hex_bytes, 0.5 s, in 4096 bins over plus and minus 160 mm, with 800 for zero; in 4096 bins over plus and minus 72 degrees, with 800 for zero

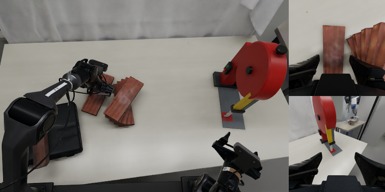R 402 672 161, 59 34 73, 78 0 -63, 100. L -120 826 435, 9 98 20, 95 -2 -32, 91. Camera 869, 9 89 44, 99 -10 0

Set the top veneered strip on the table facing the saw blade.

8008008008008008000007DF7FD86E800800800150
